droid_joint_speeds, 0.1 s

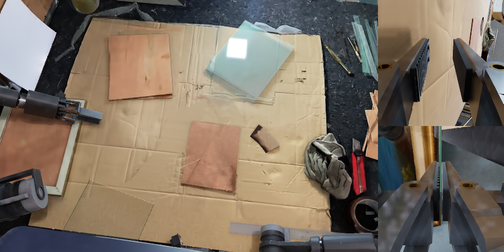R joints -52 71 -17 -95 51 -12 73, 127 103 61, -5 98 -17, -1 -17 -98, 2. L joints -111 -90 66 -84 -58 112 -4, 485 292 45, 10 -89 -45, 5 -44 89, 23. Camera 49 -49 975, 43 6 -90, 14 -99 0

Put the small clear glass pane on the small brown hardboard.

[-0.01, 0.00, 0.01, -0.01, 0.01, 0.01, -0.01, 1.00, 0.00, 0.00, 0.00, 0.00, 0.00, 0.00, 0.00, 0.68]
